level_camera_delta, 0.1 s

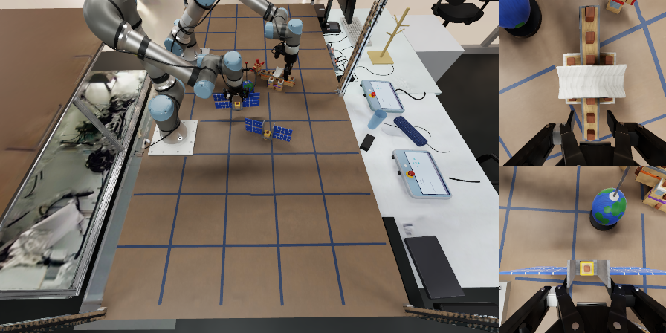R -81 860 922, -2 96 26, 100 0 6, 63. L 234 906 1177, 0 100 0, 38 0 92, 57. Camera 991, -1 87 49, 100 1 0

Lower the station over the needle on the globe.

R500500500500500500460 L499510500500500500501
